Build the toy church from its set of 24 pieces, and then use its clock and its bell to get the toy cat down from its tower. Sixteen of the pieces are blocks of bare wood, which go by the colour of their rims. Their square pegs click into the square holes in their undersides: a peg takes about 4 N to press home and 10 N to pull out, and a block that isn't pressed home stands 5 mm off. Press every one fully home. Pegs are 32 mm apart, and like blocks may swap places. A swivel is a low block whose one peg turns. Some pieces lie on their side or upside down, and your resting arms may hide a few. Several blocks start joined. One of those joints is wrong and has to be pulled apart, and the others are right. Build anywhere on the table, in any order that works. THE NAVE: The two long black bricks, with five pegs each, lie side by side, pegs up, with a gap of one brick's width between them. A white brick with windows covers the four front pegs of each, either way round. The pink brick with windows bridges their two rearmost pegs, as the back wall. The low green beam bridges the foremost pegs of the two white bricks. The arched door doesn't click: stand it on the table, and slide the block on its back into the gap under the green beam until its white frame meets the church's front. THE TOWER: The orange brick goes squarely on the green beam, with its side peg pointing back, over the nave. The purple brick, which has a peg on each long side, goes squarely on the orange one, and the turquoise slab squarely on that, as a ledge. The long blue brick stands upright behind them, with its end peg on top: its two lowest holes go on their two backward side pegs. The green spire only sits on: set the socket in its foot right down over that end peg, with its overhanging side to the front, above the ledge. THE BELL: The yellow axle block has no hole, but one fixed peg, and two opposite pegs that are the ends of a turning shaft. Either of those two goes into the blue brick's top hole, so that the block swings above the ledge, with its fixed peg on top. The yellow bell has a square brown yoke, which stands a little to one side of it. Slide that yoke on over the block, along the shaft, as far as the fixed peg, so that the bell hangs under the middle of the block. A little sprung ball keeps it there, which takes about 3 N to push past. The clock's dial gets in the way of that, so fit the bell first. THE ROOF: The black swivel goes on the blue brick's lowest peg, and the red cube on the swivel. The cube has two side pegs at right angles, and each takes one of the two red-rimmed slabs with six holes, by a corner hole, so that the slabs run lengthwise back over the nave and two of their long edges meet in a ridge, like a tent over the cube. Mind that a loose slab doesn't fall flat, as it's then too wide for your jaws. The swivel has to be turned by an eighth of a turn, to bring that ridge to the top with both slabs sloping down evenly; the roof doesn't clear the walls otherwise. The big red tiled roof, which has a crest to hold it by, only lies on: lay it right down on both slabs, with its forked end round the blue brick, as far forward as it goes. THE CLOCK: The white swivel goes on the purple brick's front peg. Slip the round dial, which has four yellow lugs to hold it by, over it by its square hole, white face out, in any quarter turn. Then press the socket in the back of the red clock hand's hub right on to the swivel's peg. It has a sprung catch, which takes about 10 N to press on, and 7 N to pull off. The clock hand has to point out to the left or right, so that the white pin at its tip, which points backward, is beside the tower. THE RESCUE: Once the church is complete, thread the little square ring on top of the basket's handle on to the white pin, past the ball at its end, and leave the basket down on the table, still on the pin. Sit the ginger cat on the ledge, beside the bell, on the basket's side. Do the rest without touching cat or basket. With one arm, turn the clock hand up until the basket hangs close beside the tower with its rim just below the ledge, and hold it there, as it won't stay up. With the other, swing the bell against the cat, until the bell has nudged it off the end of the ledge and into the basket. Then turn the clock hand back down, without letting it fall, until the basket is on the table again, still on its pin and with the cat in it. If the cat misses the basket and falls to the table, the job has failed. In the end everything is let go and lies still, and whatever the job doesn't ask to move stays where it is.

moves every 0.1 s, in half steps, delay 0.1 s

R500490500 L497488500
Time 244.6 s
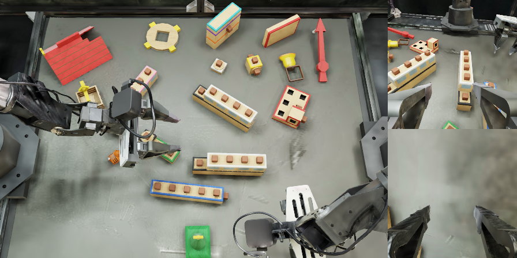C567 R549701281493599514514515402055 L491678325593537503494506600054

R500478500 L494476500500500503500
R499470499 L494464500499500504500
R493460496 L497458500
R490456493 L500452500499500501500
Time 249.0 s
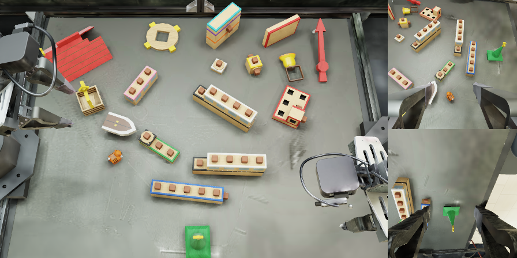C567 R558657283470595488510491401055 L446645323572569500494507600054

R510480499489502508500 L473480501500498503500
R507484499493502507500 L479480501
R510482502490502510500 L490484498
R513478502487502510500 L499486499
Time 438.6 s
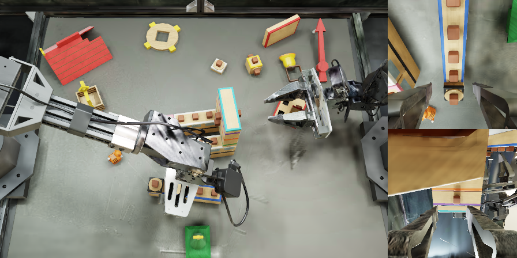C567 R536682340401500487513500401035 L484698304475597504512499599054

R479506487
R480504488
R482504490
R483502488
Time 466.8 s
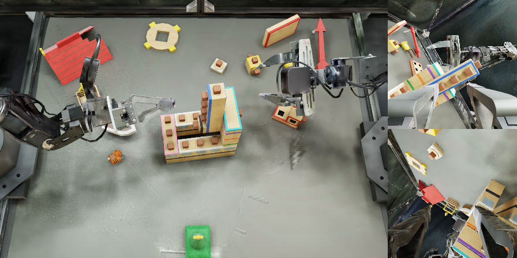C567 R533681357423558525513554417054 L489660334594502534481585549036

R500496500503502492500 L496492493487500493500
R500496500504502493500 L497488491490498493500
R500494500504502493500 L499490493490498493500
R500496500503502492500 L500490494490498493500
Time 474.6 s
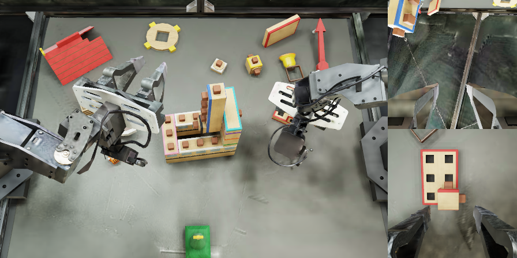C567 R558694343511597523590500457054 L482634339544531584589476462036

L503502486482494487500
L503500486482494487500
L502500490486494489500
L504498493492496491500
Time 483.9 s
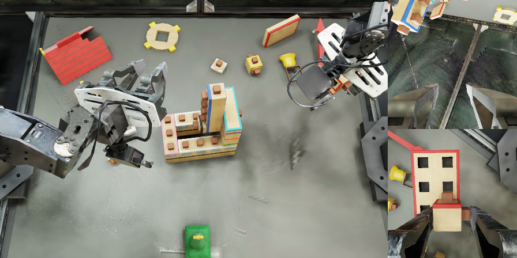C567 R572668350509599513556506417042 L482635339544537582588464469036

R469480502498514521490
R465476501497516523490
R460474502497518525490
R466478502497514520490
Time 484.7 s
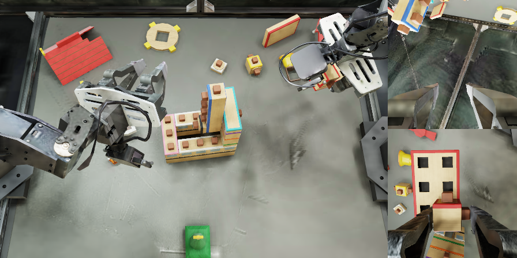C567 R563664349490599509539512409042 L482635339544537582588464469036

R467472504496516521490
R465468504497516523490
R463464505497516525490
R466466505497514523490
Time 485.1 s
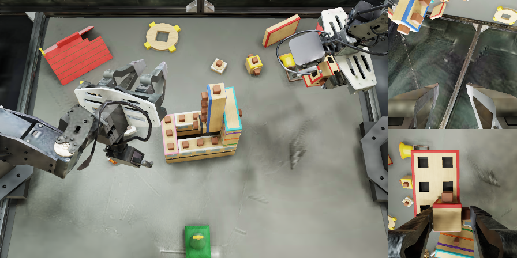C567 R559661349481598508529513405042 L482635339544537582588464469036

R466464505496516521490
R466462505497516523490
R465460507495516524490
R467460507497514523490
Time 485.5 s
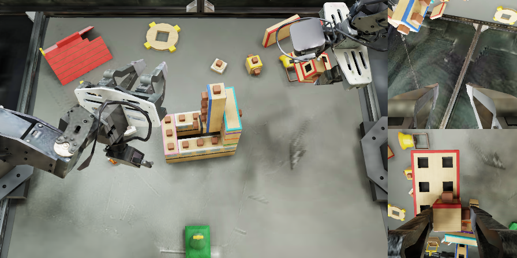C567 R555657349472596507519513403042 L482635339544537582588464469036

R469460508496516521490
R467460507497516523490
R467458507495516524490
R467458507495514524490
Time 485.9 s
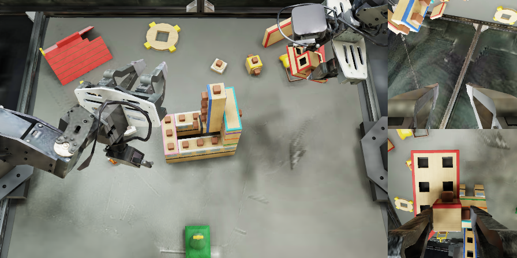C567 R550653349463592507509511401042 L482635339544537582588464469036

R476466507497510517490
R479466507498510516490
R479464507497510517490
R477460508496512518490
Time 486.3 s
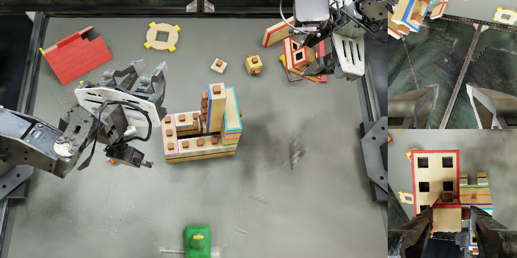C567 R548649349456590507502509400042 L482635339544537582588464469036

R477462508497512517490
R477466508497510517490
R480466505498508516490
R482468507500506514490
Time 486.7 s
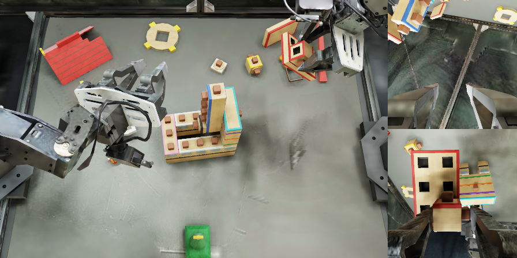C567 R545646350451587507496506400042 L482635339544537582588464469036

R484470507498506513490
R484468507498506513490
R486468508500508511490
R484470507500506511490
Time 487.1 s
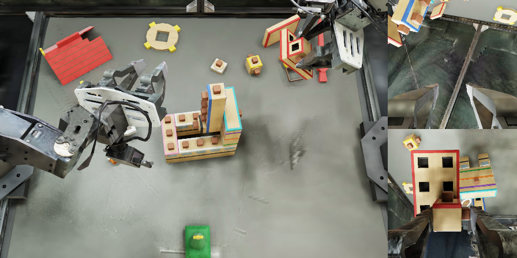C567 R544644350447585507493504400042 L482635339544537582588464469036

R486472505500506511490
R486470505498506513490
R487470507498506513490
R487470507500506511490
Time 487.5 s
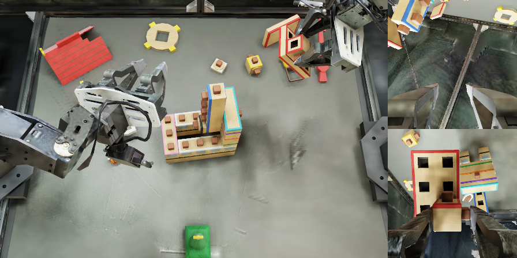C567 R543642350445583508490502401042 L482635339544537582588464469036

R486470508500506511490
R486470505500504511490
R486470505500506511490
R487470507498506513490
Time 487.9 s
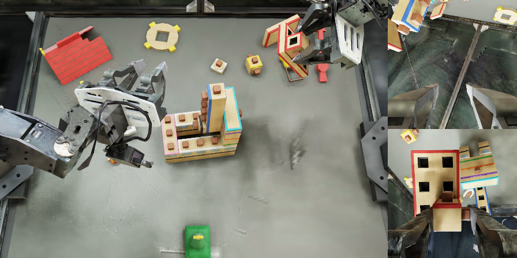C567 R542641350442581508487501401042 L482635339544537582588464469036

R487470507500504511490
R490474507500504508490
R490478507501502507490
R491480506501502507490
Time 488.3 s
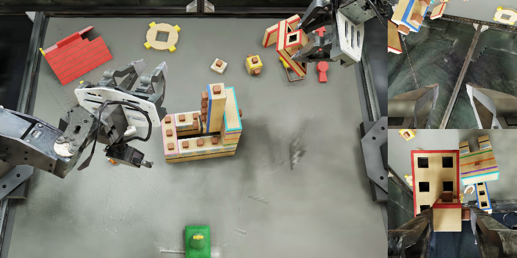C567 R541639350440580508486499401042 L482635339544537582588464469036

R491482506503502506490
R491482506503502506490
R493482504
R493486504
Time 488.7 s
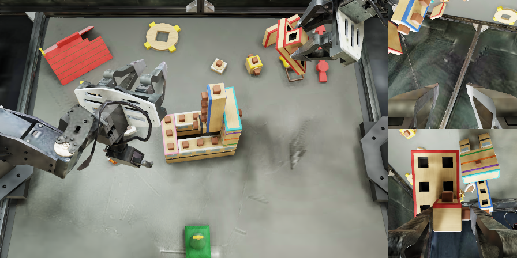C567 R541638351440579509485500401042 L482635339544537582588464469036

R496492501
R499496501
hold
hold
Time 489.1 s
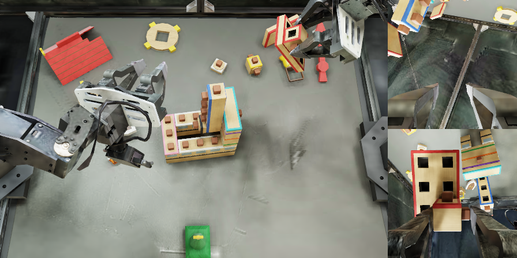C567 R540637351438578510484500401042 L482635339544537582588464469036

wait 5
R494488500497504506490
R490478501494508511490
R486470505493510515490
R487468507493512515490
R490472507493510513490
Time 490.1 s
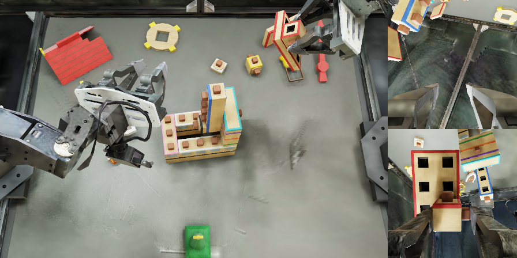C567 R539633351434574510481496402042 L482635339544537582588464469036

R490472504493510513490
R490470507494510514490
R490466507493510515490
R489466508493510515490
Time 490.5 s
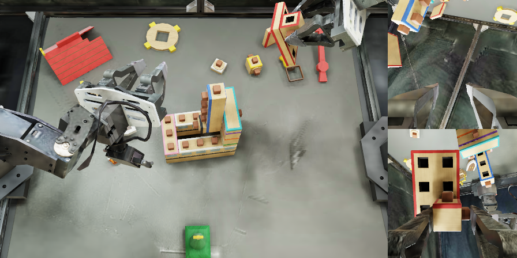C567 R537628352429569511476490404042 L482635339544537582588464469036

R490472507494510514490
R493472507494510514490
R493470507493510515490
R493466507490510515490
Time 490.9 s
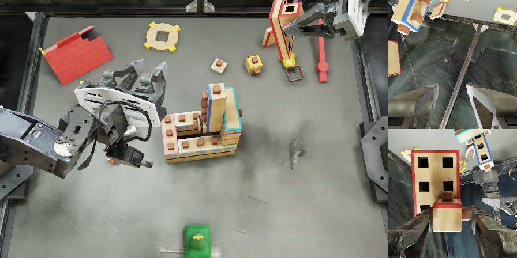C567 R535623353423563512471483406042 L482635339544537582588464469036

R493464507493510515490
R493468507494510514490
R494468506494508514490
R496466507491508514490
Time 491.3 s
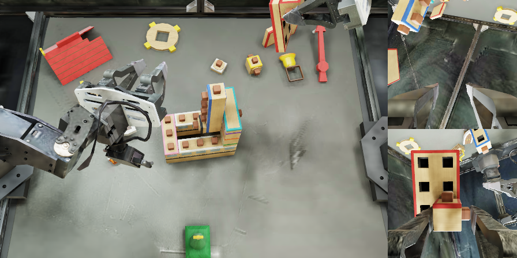C567 R534617353419557514468476408042 L482635339544537582588464469036

R494464508491510514490
R496464507491510514490
R496466507493508515490
R497466508493508515490
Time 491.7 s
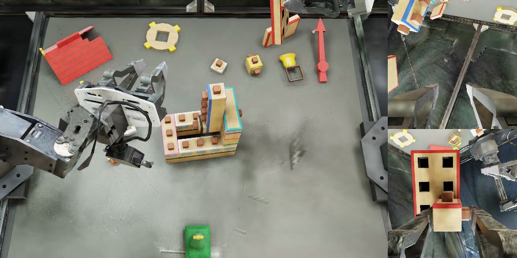C567 R533612354415550515465468412042 L482635339544537582588464469036

R497466508493508515490
R499466507493508515490
R499464507493508515490
R500464508493508515490
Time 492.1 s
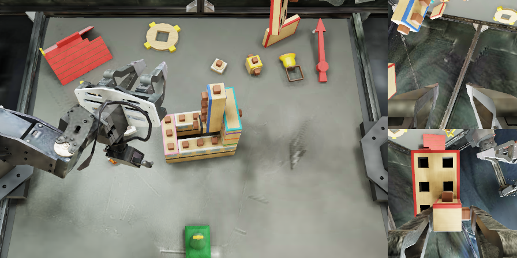C567 R533606355411543517465461415042 L482635339544537582588464469036

R500466508491508514490
R500466508491508514490
R500466508491508514490
R501464510494508514490
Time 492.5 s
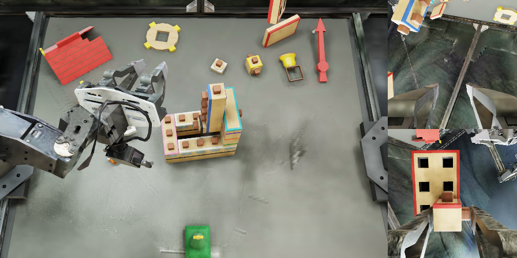C567 R532599356409536519465453419042 L482635339544537582588464469036

R501466510493508513490
R501476507496506510490
R503478506496504510490
R504472507494506511490
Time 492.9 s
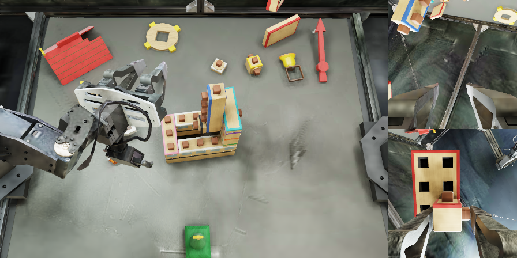C567 R533594356407530521466447422042 L482635339544537582588464469036

R504468507491506514490
R506466509493506515490
R504466510493506515490
R503478509494506508490
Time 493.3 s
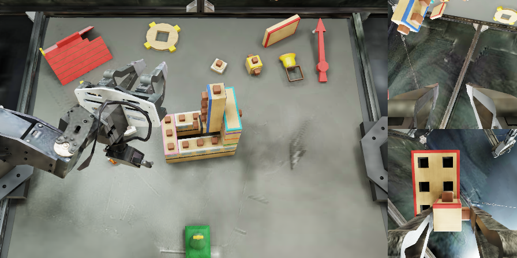C567 R533589357405523522468440426042 L482635339544537582588464469036

R503476506494504508490
R504474507494504511490
R506468509494506514490
R506466509493506515490
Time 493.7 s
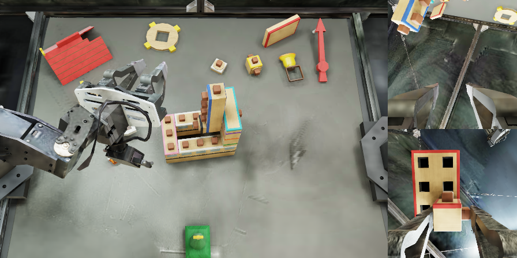C567 R534584358404517524471435430042 L482635339544537582588464469036

R507466507491506514490
R504476507494504508490
R503478509493504510490
R501476510490504513490
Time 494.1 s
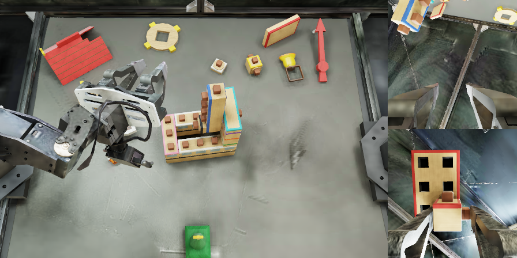C567 R535578358404511526474429434042 L482635339544537582588464469036

R501470513490506515490
R503468514488506517490
R501478510491504511490
R490496513490502507490
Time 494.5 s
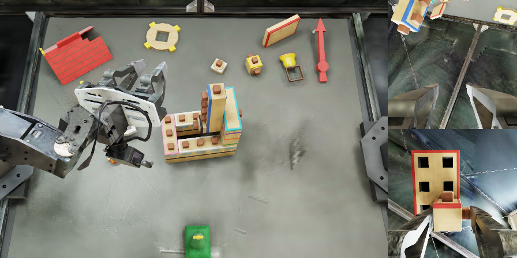C567 R536573359404503528480422440042 L482635339544537582588464469036

R479508515487500504490
R470514518486500503490
R464520518484500501490
R469516517486500503490
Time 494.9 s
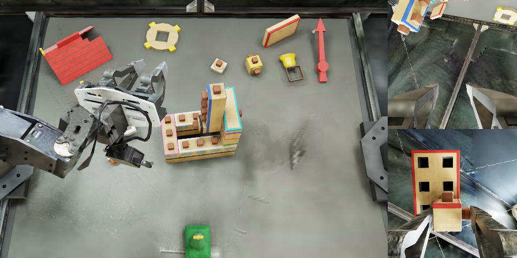C567 R534573362404501529483417447042 L482635339544537582588464469036

R469520508490498498490
R472524505493498496490
R472530502494496494490
R472528502496496493490
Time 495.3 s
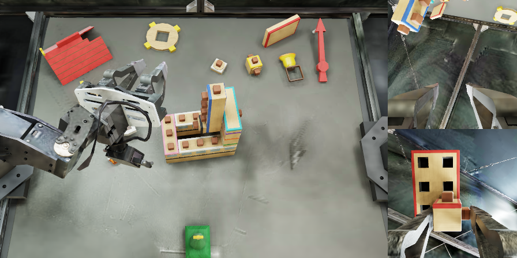C567 R529576363404503528483413453042 L482635339544537582588464469036

R472532505496496493490
R470532504496496493490
R473534504496496493490
R472534502496496493490
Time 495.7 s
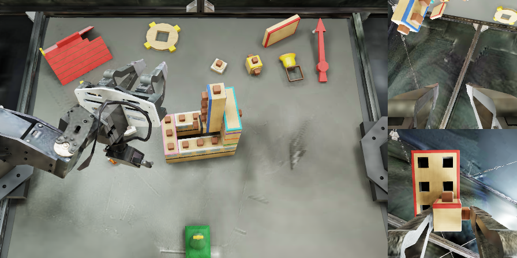C567 R525580364404507526482412456042 L482635339544537582588464469036

R472534500496496493490
R473536498496496493490
R473538498496496493490
R475540500496496493490
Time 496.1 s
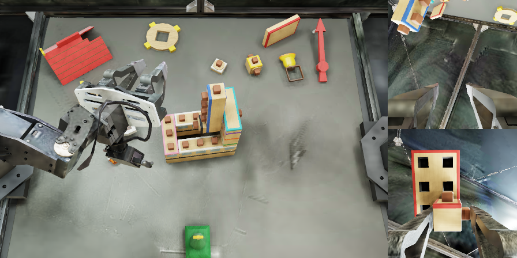C567 R521583365404510524481411459042 L482635339544537582588464469036

R475542500496496490490
R473544498496496490490
R475544497496496490490
R475544497494496491490
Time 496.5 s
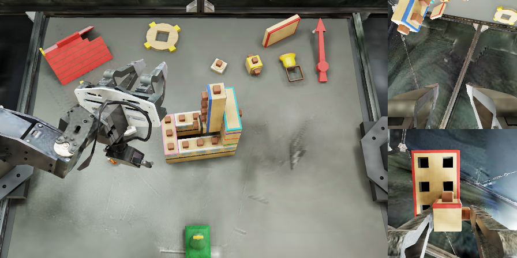C567 R517588365404513523479410461042 L482635339544537582588464469036

R475546497496496490490
R476546495496496490490
R477544494496496490490
R477544494496496493490
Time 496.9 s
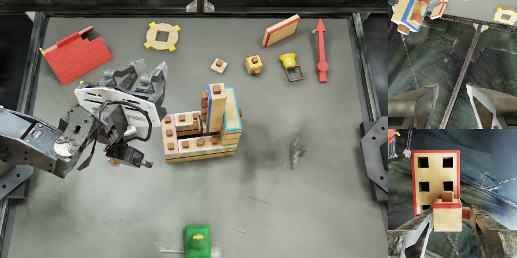C567 R513593365404517521476410464042 L482635339544537582588464469036

R476546493494496491490
R479546493496496490490
R479544493496496490490
R480544494497496491490
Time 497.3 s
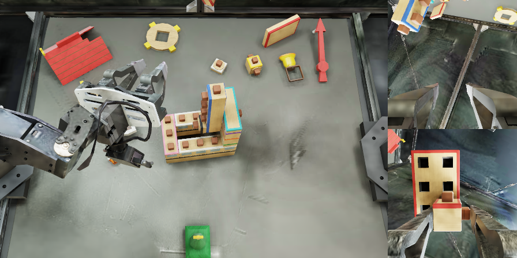C567 R510598365404521519474410466042 L482635339544537582588464469036

R479546490497496491490
R480544491497496491490
R480544491497496491490
R483544491496496490490
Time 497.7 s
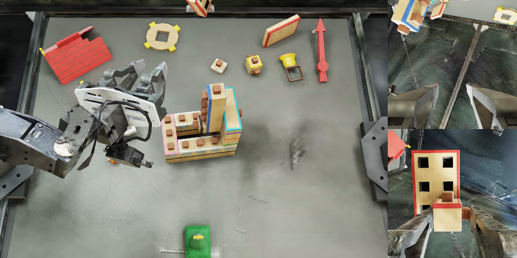C567 R507603365405524517471410468042 L482635339544537582588464469036

R485544490496496490490
R483544488497496491490
R482544490497496491490
R482542487497496491490
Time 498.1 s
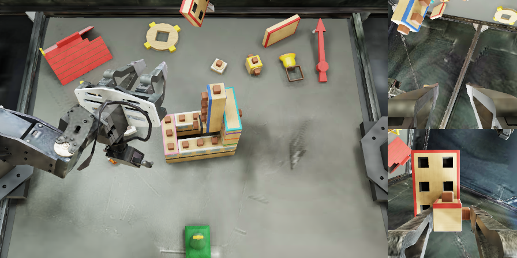C567 R504609364405528516469410471042 L482635339544537582588464469036

R483544488497496491490
R486544489497496491490
R486544489497496491490
R486544486497494491490
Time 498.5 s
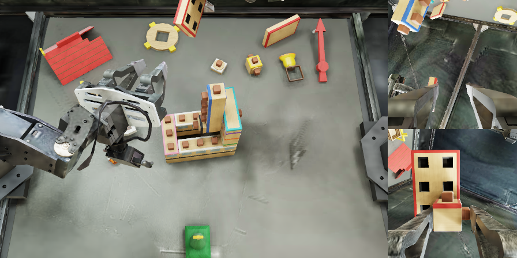C567 R501614363406531514466410473042 L482635339544537582588464469036

R486544486497494491490
R486542486497494491490
R487542487499496490490
R489540486500496492490
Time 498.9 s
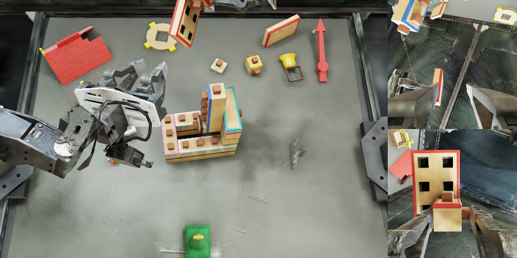C567 R498619362407535511463410475042 L482635339544537582588464469036

R493528487500496494490
R494528489500496494490
R495528486500496494490
R495532486499496493490
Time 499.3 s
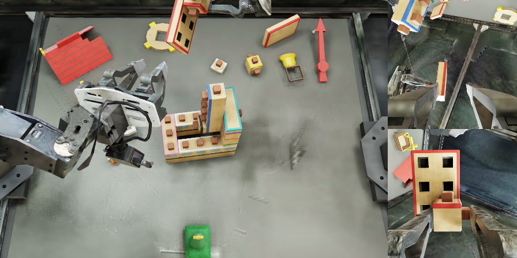C567 R496623362408537510462411476042 L482635339544537582588464469036

R495530486499496493490
R496526487500496494490
R497526489500496494490
R497524489500496494490
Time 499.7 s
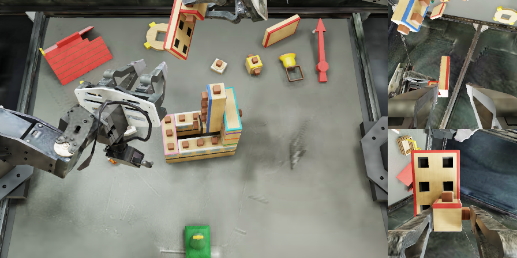C567 R495626361408539509460411477042 L482635339544537582588464469036

R497522489501496496490
R499522487501496496490
R499522487500496494490
R499522490501496496490
